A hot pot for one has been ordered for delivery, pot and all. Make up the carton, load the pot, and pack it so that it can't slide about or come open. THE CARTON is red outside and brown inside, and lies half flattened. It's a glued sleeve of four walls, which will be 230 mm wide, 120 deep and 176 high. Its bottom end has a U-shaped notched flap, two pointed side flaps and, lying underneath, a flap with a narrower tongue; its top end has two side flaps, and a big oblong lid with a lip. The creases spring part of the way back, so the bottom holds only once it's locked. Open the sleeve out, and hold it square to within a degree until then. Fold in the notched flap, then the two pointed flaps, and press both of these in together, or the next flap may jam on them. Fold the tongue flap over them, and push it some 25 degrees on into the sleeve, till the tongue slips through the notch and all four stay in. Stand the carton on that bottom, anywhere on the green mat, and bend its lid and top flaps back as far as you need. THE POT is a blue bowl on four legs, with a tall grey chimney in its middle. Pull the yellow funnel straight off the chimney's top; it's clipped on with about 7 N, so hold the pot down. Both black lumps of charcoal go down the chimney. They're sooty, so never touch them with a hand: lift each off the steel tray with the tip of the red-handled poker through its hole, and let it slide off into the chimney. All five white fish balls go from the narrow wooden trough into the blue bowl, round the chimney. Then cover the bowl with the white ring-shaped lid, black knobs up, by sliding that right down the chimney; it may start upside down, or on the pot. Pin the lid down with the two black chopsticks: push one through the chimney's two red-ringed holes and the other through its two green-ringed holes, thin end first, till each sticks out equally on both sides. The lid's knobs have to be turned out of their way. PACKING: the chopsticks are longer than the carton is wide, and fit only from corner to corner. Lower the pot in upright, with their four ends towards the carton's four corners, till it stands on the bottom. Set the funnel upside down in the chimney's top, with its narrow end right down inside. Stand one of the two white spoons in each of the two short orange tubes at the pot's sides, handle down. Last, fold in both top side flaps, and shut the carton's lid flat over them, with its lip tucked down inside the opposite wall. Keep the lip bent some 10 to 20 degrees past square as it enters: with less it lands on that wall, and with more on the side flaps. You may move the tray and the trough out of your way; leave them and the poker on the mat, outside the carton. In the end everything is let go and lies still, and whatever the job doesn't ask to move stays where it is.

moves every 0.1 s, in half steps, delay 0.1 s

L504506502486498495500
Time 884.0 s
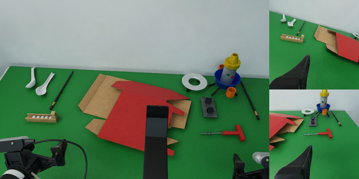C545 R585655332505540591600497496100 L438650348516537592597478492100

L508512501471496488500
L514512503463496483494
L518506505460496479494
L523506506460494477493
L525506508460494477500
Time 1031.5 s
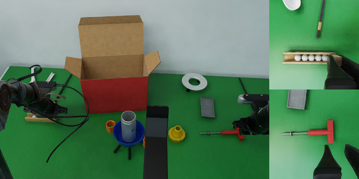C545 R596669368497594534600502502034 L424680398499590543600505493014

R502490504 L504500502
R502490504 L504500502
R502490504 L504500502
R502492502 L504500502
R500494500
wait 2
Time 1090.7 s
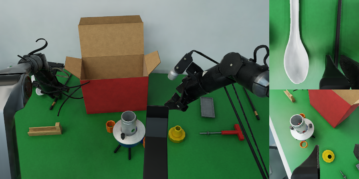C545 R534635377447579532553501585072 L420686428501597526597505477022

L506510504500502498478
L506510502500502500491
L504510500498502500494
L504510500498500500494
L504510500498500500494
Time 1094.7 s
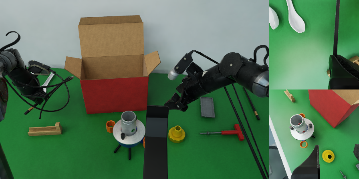C545 R534635377447579532553501585072 L414667402506597522584507446006

L496488422502534502495
L502490418502538502495
L506494439502530500495
L512498445504532500494
L520500442504536498494
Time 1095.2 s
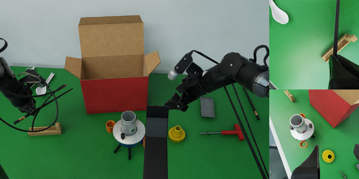C545 R534635377447579532553501585072 L414663389509597522570510430006

L530500440504544500495
L532502446506546500495
L539504453506548500495
L543506459506548500494
L548506466504548500494
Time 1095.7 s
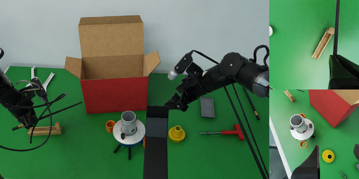C545 R534635377447579532553501585072 L419662378515596523546514412006

L554506472504548498495
L557508478504548498494
L559510480504548498495
L561510482504546498494
L561510484504542498495
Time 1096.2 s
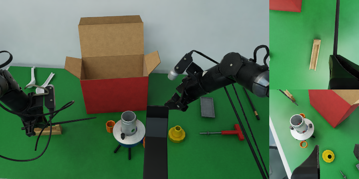C545 R534635377447579532553501585072 L431662374521595521511518402006

L543508489502528496495
L538506493500516496495
L536506495500508496495
L538506497
L526506498
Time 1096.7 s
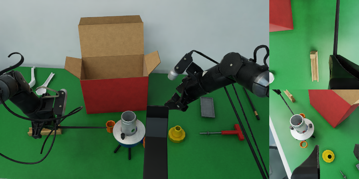C545 R534635377447579532553501585072 L439662372525595518496519402006

L522506498
L520506497
L522506496
L522506496
L522508496
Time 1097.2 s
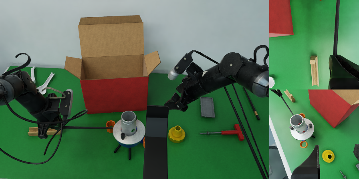C545 R534635377447579532553501585072 L443662372525595518497520402006

L518508497
L512508497
L506508498
L502508498
L502508496
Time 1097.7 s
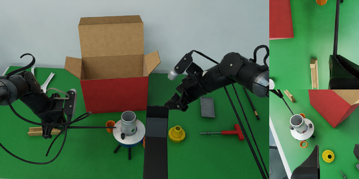C545 R534635377447579532553501585072 L445662372526595518497520402006

L502508496
L502508496
L500506498
L500506498
L500506498
L500506498
L502506498
L500506498
L500506498
L500506498
L500506498
L500506498
L500506498
L500504498
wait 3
L506502500
L510504499498498498495
L514504499
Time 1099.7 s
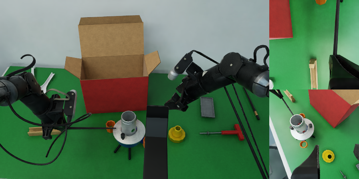C545 R534635377447579532553501585072 L445663372526595518498519402006

L516502499
L518502499498500496495
L518502501
L514502501
L510502501
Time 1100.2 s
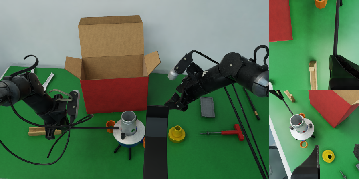C545 R534635377447579532553501585072 L448663372527595518498519402006

L506502502
L504502502
L504502502
L504502502
L504502502
L504502502
L504502502
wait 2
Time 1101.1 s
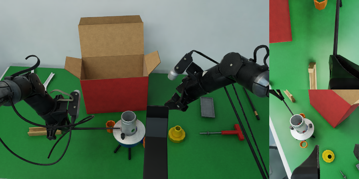C545 R534635377447579532553501585072 L448663372527595517498518402006

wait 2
L494498500
L488496501
L482496501
L478496502
L482496501
L494496498
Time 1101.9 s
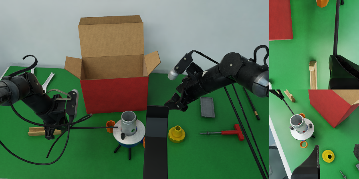C545 R534635377447579532553501585072 L446663372527595518500519402006

L504496498
L510496497
L514496497
L514496499
L514496499
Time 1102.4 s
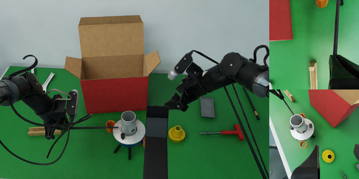C545 R534635377447579532553501585072 L447663372527595518499519402006

L508496501
L502496502
hold
L498496502
L498496502
L498496502
L498496502
L498496502
L498498502
hold
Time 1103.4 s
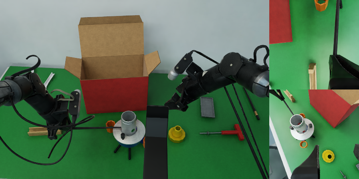C545 R534635377447579532553501585072 L449663372528595517499518402006

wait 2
L488498499502502500495
L480498499
L476498498
L476498496
L486498495
L499498492
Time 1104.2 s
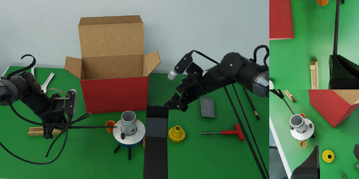C545 R534635377447579532553501585072 L445663373527595519499520402006

L509498491
L516498493
L518498493
L518498493
L516498495
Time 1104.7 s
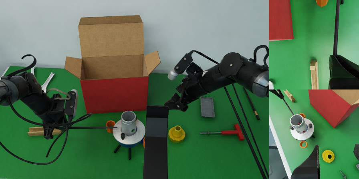C545 R534635377447579532553501585072 L447663372527595518497519402006

L512498495
L506498496
L504498496
L502498496
L502498496
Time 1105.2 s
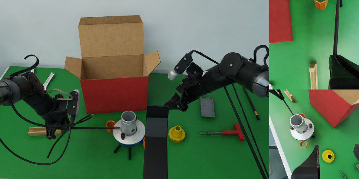C545 R534635377447579532553501585072 L448663372527595518498519402006

L502498496
L502498496
L502498496
hold
hold
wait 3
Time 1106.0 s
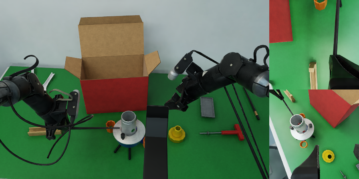C545 R534635377447579532553501585072 L448663371528594518498519402006

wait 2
L506500502
L512500501
L518502501
L518502503
L524502502
L532502502
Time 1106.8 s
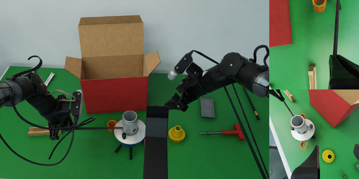C545 R534635377447579532553501585072 L451663371528594518499519402006

L536502501
L536502503
L524502504
L523500506
L521502509
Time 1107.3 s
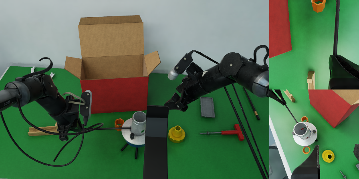C545 R534635377447579532553501585072 L458663371528594518500519402006

L521502507
L515500507
L514500505
L515500507
L517500507
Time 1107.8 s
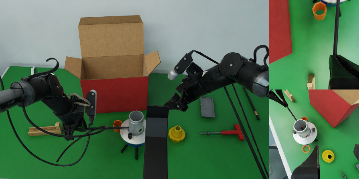C545 R534635377447579532553501585072 L461663371528594518500519402006

L519500507
L514500505
L508500505
L502500506
L501500508
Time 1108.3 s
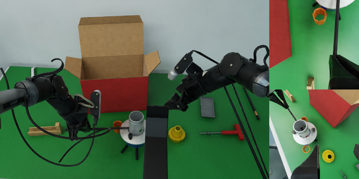C545 R534635377447579532553501585072 L464663371528594518500518402006

L501502508
L500500506
L500500506
L498502506
L499500508
L500500506
L498502506
L498502506
L498500506
L498500506
L498502506
L498502506
L498500506
L498500506
L498502506
L498502506
L498500506
L498500506
L498502506
L498502506
L498502506
L498502506
L501500508
L501500508
L500500504502502504495
L502500502
L506500502
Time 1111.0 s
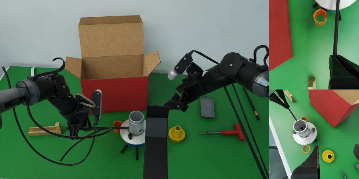C545 R534635377447579532553501585072 L464663371527595518498519402006

L508500503
L510500503
L510500503
L510500503
L510500503
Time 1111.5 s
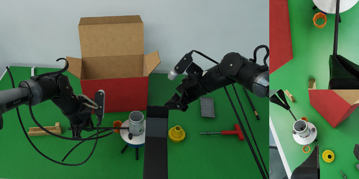C545 R534635377447579532553501585072 L466663371527595518498519402006

L510500503
L510502503
L506502504
L504502504
hold
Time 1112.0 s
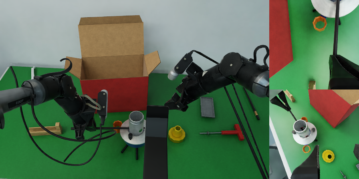C545 R534635377447579532553501585072 L468663371527595518499519402006

hold
hold
hold
hold
hold
hold
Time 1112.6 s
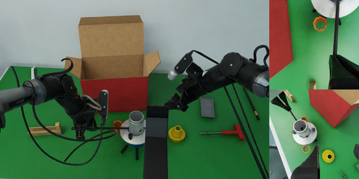C545 R534635377447579532553501585072 L468663371526595518498519402006

hold
L514500501
L528500500
L540498499
L542498499
L544498499
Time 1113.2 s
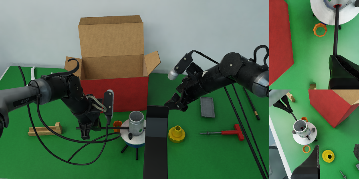C545 R534635377447579532553501585072 L474663371526595518498520402006

L544500499
L544500499498498498495
L544500501
L540500499
L534498500
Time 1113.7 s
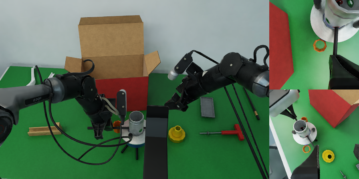C545 R534635377447579532553501585072 L482663371526595518498519402006

L528498500
L518500501
L514500499
L514500499
L516500501
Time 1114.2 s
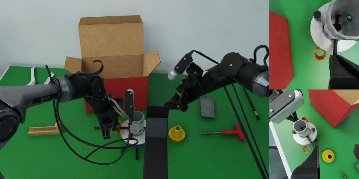C545 R534635377447579532553501585072 L487663371526595518498519402006

L518500501
L516500499
L510500499
L504500500
L502500500500498500515
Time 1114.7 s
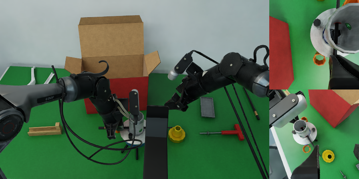C545 R534635377447579532553501585072 L490663371526595518498519402006

L500500500500498500515
L500500500500498500511
hold
hold
hold
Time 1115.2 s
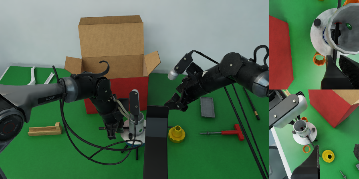C545 R534635377447579532553501585072 L490663371526595518499519402019

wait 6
R525512508498510498500 L492484499
R551526518494520498500 L484470495
R572534529492528497500 L477458494
R556524524496522496500 L480464495
R558526524496522496491 L483468491500494500505
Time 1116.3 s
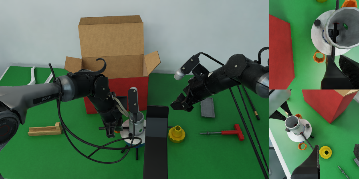C545 R542639379452581534561503579072 L489659371526595519500519402019

R564530525496524496491 L485470489502488498505
R578538530494530496495 L487466487502484498500
R558528524494522496500 L489476485500488498500
R560528524494522496494 L491482481500484498509
R566530525494524496494 L492484478500478496509
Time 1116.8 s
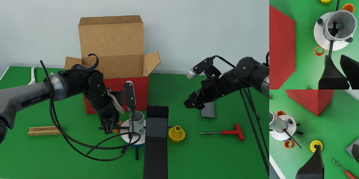C545 R553644383459583537572505569061 L487653370527594523509521403028

R578534530494530496500 L494482474502472494505
R558526522496522498500 L495488482502480496500
R560526522496522498494 L497486486504478494509
R568530523496524496494 L497484486503476490509
R580536528494528496500 L499478482503472488505
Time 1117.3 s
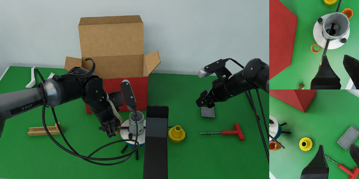C545 R565649387466585540582507557053 L487650366526592529526522406041

R560526522496520496500 L497484486503480492500
R560524524498520498494 L497484486503480490509
R566522527500522498494 L497484486503478488509
R581526534500528496500 L499480482503474484505
R560516528500520498500 L499486488503480488500
